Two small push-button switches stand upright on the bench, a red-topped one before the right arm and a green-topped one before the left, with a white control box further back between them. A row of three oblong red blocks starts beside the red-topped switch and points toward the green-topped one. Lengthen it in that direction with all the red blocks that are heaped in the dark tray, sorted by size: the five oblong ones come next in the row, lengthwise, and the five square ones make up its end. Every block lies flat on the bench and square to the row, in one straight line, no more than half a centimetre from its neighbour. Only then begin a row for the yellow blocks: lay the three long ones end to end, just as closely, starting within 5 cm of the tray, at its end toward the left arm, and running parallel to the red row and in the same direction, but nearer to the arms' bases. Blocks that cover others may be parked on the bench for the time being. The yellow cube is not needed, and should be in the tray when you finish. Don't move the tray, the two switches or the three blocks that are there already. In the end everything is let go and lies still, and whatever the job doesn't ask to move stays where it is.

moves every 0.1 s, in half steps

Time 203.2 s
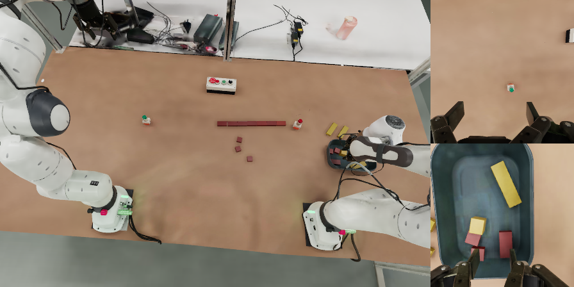C567 R671774357501600499487499401047e653628272 L387676446508600499599492490088e374630329

R479494478501494503500
R475496478501494503500
R475496478503494503500
R474494480503494503500
R474494480503494503500
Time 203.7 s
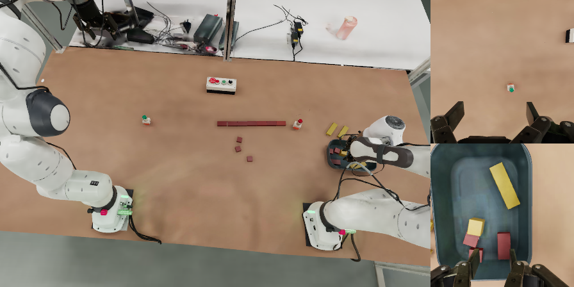C567 R671774355502600498489498401047e653628271 L387676446508600499599492490088e374630329

R474494484503496503500
R479490493505498504500
R487488501505500502500
R495490507
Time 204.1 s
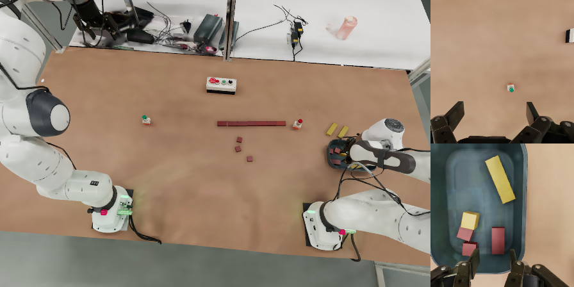C567 R668773353500600499491499400047e654629267 L387676446508600499599492490088e374630329

R499494506
R503498503
R504502502
R504504500
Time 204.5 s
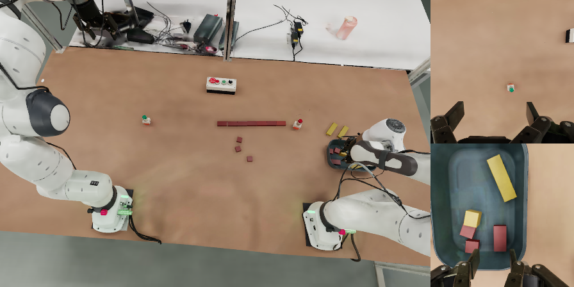C567 R668773354500600500490500400047e655629265 L387676446508600499599492490088e374630329

R504504500
R504504500
R504504500
R504504500
R504504502
R504504502
R504504502
R504504502
R504504502
R504504502
R504502502
R505500504
R504498506
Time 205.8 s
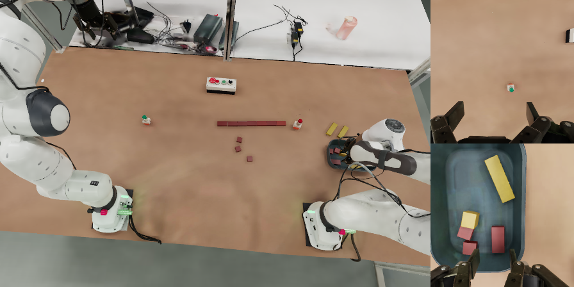C567 R668773353500600499490499400047e654629266 L387676446508600499599492490088e374630329

R503498508
R501498507
R498498504
hold
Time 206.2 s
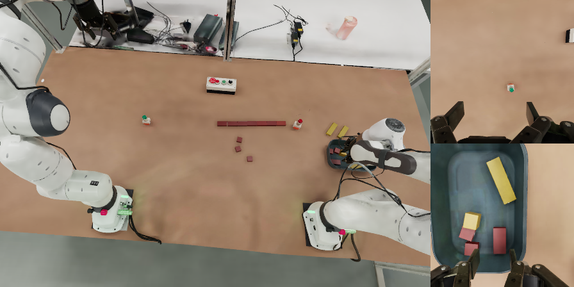C567 R669773354501600500490500400047e654629266 L387676446508600499599492490088e374630329

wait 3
R499500502e497500501
R499496502e485496504
R500494504e467492510
R501494503e449488517
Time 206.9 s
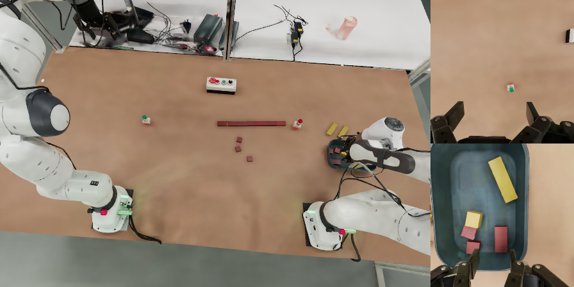C567 R668772355501600500490500400047e652628267 L387676446508600499599492490088e374630329

R504498500e438484527
R505506493e435486535
R505512489e438488536
R504516486e451492533
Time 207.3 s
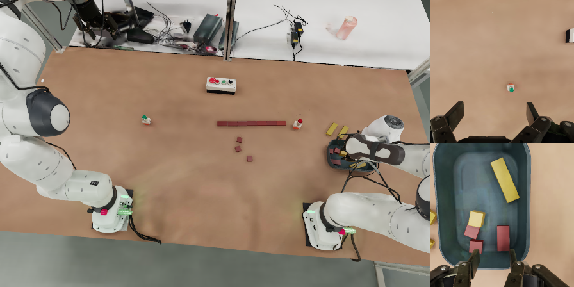C567 R668771356502600499490500401047e644627271 L387676446508600499599492490088e374630329

R502516486e466494522
R502512486e481498509
R501508487
R500504489504500506500
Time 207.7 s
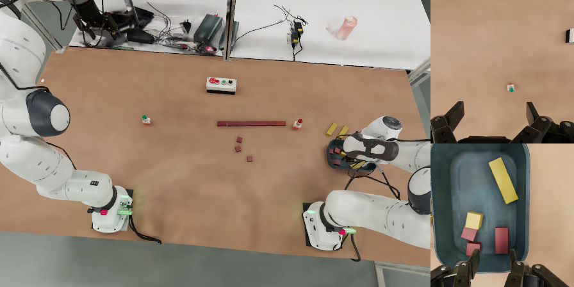C567 R668773355502600498490499401047e641626275 L387676446508600499599492490088e374630329

R500502491504500506500
R500502491504500506500
R500502491
R499500493
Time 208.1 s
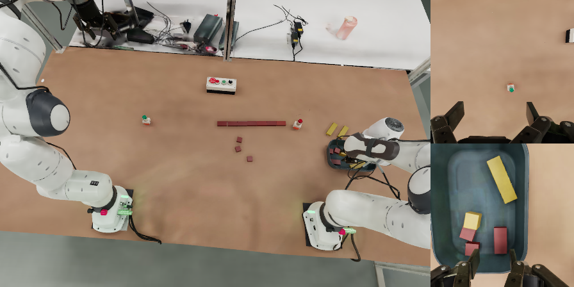C567 R669774354500600499490499401047e640626275 L387676446508600499599492490088e374630329

R497498497
R498496499
R497494501
R497494501
R497494501
R497494501
R497494501
R497494501
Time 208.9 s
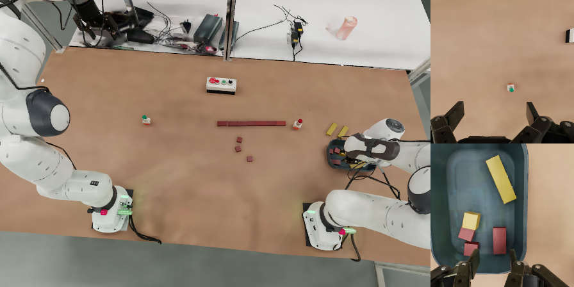C567 R669774354500600500490500401047e640626274 L387676446508600499599492490088e374630329

R497494501
R498496499
hold
R497500497
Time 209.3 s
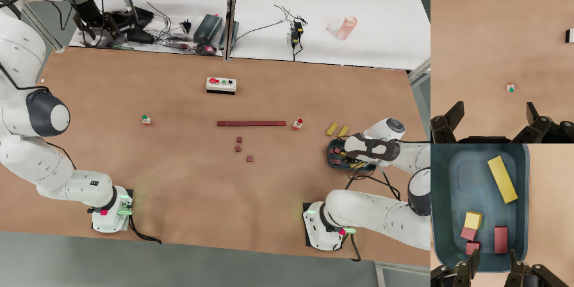C567 R669773354500600501490501401047e640626274 L387676446508600499599492490088e374630329

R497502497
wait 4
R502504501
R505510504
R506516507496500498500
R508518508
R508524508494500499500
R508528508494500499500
